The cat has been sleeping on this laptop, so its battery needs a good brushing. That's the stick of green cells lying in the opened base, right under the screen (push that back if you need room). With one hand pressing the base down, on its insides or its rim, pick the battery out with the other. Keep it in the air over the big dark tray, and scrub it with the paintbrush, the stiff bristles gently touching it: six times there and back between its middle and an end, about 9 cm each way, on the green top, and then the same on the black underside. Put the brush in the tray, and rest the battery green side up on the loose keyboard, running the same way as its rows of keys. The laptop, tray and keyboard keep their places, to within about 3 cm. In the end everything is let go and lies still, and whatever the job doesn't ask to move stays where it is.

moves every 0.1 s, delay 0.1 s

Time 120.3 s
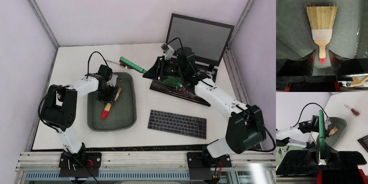C559 R500673378412527540546573551018 L450731373518596522590493457048

L495422476518551497500
L502427478517553499500
L516436484516556501500
L528437492517558501500
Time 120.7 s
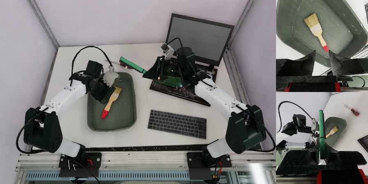C559 R500673378412527540546573551018 L449709370533589531562504422048

L536433496521559500500
L541428495524559499500
L542425497529557498500
L542422498532555497500
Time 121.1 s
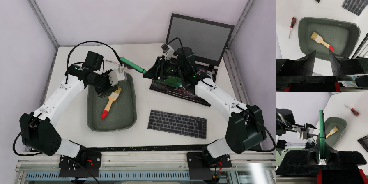C559 R500673378412527540546573551018 L461690373548583529514525404048

L544427503533552497505
L545431507534549497505
L545449512529542498511
L543467515525537499508
